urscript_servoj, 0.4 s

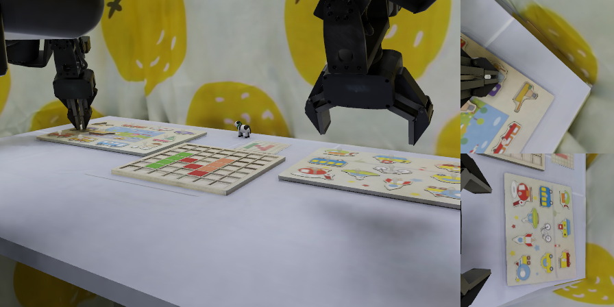R joints 39 -27 -22 -145 -64 70 -33, 251 -306 87, 50 0 -87, 0 -100 0, 106. L joints 8 23 13 -108 89 55 75, 359 375 28, 29 24 -93, 62 -78 -1, 7. Camera -329 -446 218, 83 50 -25, 52 -85 0
servoj([0.6841, -0.4683, -0.3876, -2.5257, -1.1220, 1.2274, -0.5730]) # right
rq_move(1) # right
servoj([0.1365, 0.4054, 0.2191, -1.8896, 1.5571, 0.9574, 1.3080]) # left
rq_move(239) # left

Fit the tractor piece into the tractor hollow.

rq_move(0) # right
servoj([0.1365, 0.4054, 0.2174, -1.8880, 1.5539, 0.9564, 1.3054]) # left
rq_move(204) # left
